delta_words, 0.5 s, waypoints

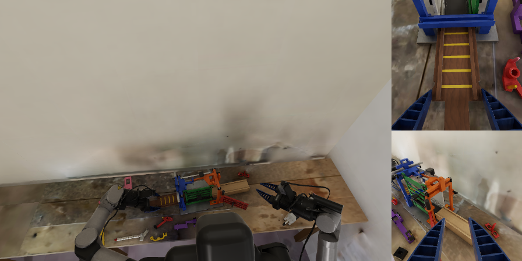R 286 933 420, -73 32 61, 64 0 77, 34. L -255 1162 446, 69 71 14, 20 0 -98, 70. Camera 1203, -2 76 65, 100 3 0

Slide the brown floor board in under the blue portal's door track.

R right 0 tipaway 0 open 1 L right 9 away 2 tipaway 0 close 41
